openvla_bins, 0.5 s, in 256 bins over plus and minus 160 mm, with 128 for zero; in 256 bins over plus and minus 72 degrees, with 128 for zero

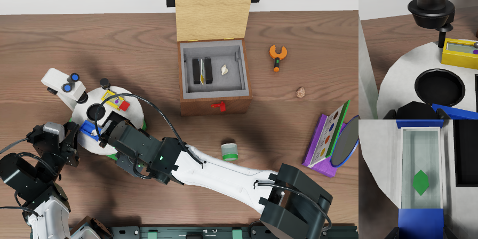R -142 79 804, -52 0 86, 50 -81 30, 25. L -279 22 798, 27 -78 56, 96 25 -11, 25. Camera 914, -2 -35 -94

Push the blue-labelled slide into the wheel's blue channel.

122 127 131 131 128 129 0 128 128 128 128 128 128 58
